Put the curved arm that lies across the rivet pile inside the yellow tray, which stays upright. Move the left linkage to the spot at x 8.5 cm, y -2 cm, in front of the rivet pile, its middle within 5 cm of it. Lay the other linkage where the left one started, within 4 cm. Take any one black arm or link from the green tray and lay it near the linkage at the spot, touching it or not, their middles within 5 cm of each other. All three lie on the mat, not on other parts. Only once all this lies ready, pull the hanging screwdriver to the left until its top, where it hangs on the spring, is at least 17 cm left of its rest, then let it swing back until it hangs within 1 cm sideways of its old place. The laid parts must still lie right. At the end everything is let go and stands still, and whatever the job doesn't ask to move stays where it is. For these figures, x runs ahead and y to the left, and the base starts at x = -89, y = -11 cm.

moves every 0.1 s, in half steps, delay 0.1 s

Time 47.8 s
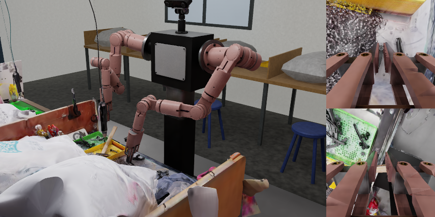C520 R417685693497600494538507592014e430649740 L455712623476595519561499579007e539633592 E500536

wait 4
L501494501500488500493
L501488504500474500494
L501492507500468500494
L501496504500466500494
L501498507500466500494
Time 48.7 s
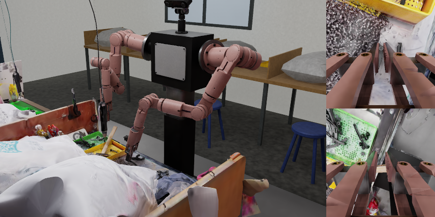C520 R417685693497600494538507592014e430649740 L454710622472595513544500590007e541635595 E500536

L501500507500466500494
L501500507500466500494
L501502507500466500494e501502518
L501506507500474500494e500500508
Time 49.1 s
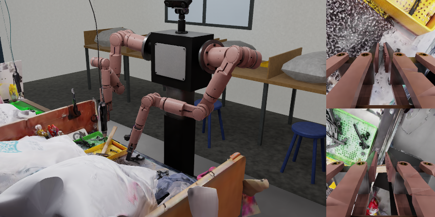C520 R417685693497600494538507592014e430649740 L454710624469595505517500599007e542636601 E500536

L500510503500482500494
L500506503500490500494
hold
hold
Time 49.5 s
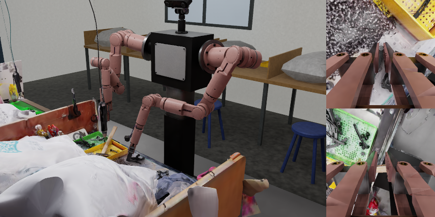C520 R417685693497600494538507592014e430649740 L454711624469595501505500600007e542637603 E500536

hold
L500500500500500500514
L500500500500500500510
L500498500500500500507
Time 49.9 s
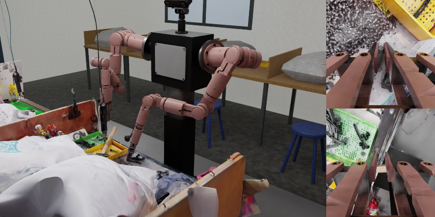C520 R417685693497600494538507592014e430649740 L454711624469595501505500600013e542637603 E500536

hold
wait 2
L506478500
L514458500
L517446500
